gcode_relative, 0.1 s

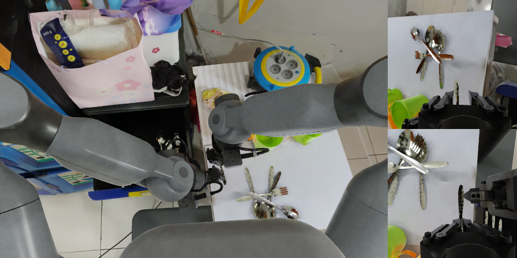R 331 -114 62, -5 -1 -100, -12 99 0, 6. L 279 -97 91, 12 -45 -88, -14 87 -47, 30. Camera 102 -17 976, 36 -2 -93, -6 -100 0

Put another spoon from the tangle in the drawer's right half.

T1 G91 G1 X0.0 Y0.0 Z0.0 A0.0 B0.0 C0.0 S0.0
T2 G91 G1 X1.0 Y-3.2 Z-3.8 A-0.1 B0.1 C0.2 S31.8
